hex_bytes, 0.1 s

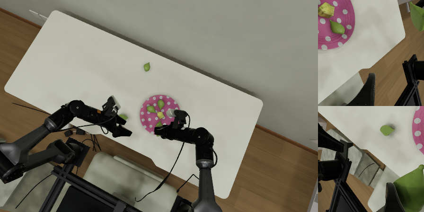R 2 835 49, -70 69 17, 71 71 4, 35. L -144 816 57, 74 61 -27, 40 -73 -55, 81. Camera 1097, 0 98 18, 100 0 0

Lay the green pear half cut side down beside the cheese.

81C8A389173B74E69BB687ED7318649007A97192E7
